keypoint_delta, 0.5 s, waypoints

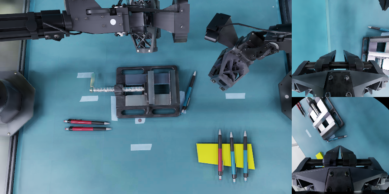R 161 683 217, -41 91 -6, 51 29 81, 0. L 5 614 344, 35 82 46, 1 49 -87, 27. Camera 782, -4 98 22, 100 4 0

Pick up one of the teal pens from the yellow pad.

R462503485514511534563514538 L500500500
